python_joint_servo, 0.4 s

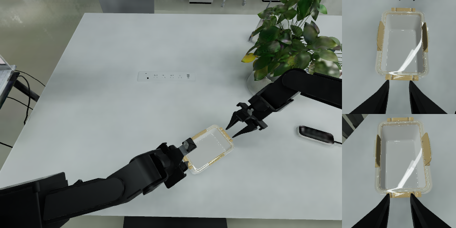R joints -52 47 79 -86 -8 70 -8, 425 -183 107, -33 54 -77, 86 50 -1, 31. L joints 12 -31 -73 122 18 18 -54, 330 -8 113, 36 -55 -75, -85 -53 -2, 30. Torso joints 40. Base. Camera 221 27 593, 49 0 -87, 1 -100 0
right.servo_j([-0.913, 0.813, 1.371, -1.507, -0.144, 1.219, -0.138])
right.gripper.move(0.031)
left.servo_j([0.207, -0.538, -1.271, 2.122, 0.309, 0.315, -0.943])
left.gripper.move(0.030)
torso.move(0.040)
base.move(0.000, 0.000, 0.000)

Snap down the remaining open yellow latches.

right.servo_j([-0.862, 0.771, 1.371, -1.507, -0.146, 1.170, -0.240])
right.gripper.move(0.035)
left.servo_j([0.194, -0.526, -1.271, 2.047, 0.309, 0.283, -0.743])
